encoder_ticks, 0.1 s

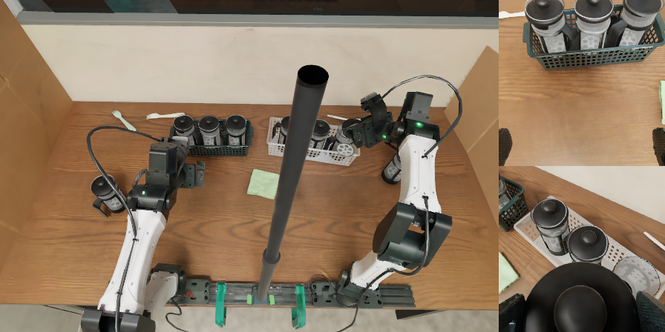R joints -17 93 90 -48 -39 -37, 425 -268 284, 64 46 -61, 57 -82 -2, 71. L joints -6 55 54 -40 0 0, 296 226 249, 75 -5 -65, -7 -100 0, 91. Camera -153 43 979, 53 0 -85, 2 -100 1
1860,3110,3068,1502,1603,1627,71,1979,2674,2662,1596,2047,2042,91

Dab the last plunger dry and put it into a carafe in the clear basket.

1860,3114,3062,1526,1603,1629,30,1979,2674,2662,1596,2047,2042,92
